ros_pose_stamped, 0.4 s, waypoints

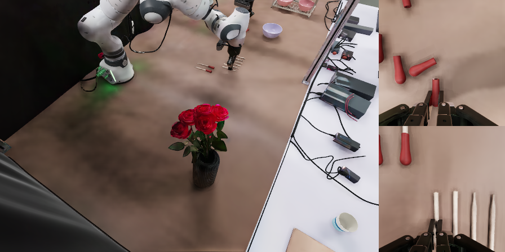R 539 -134 16, 0 0 -100, -9 100 0, 5. L 403 408 15, 0 0 -100, -98 21 0, 12. Camera 847 -1140 869, -29 48 -83, 86 51 0
right_pose: {position: {x: 0.5388, y: -0.1344, z: 0.0160}, orientation: {x: 0.044, y: -0.999, z: -0.002, w: 0.002}}
right_gripper: {position: 0.0050}
left_pose: {position: {x: 0.4031, y: 0.4082, z: 0.0151}, orientation: {x: 0.629, y: -0.777, z: 0.000, w: 0.001}}
left_gripper: {position: 0.0121}

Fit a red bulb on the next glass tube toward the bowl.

right_pose: {position: {x: 0.5240, y: -0.1203, z: 0.0826}, orientation: {x: -0.040, y: -0.999, z: -0.003, w: -0.031}}
right_gripper: {position: 0.0001}
left_pose: {position: {x: 0.4027, y: 0.3836, z: 0.0806}, orientation: {x: 0.641, y: -0.766, z: -0.017, w: 0.033}}
left_gripper: {position: 0.0000}
